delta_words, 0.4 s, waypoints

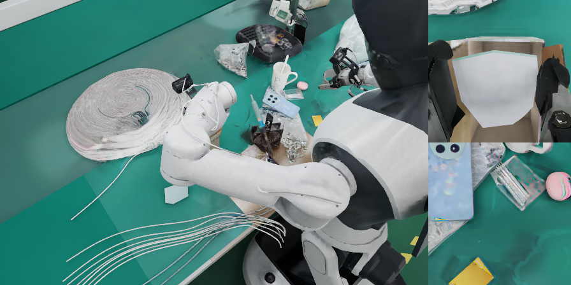R 450 902 922, -65 56 52, 59 -5 80, 120. L -85 909 751, -38 79 47, 78 0 63, 52. Camera 1106, 0 83 56, 100 0 0

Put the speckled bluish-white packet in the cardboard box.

L right 9 down 68 away 5 tipaway 10 cw 1 tipleft 8 close 40
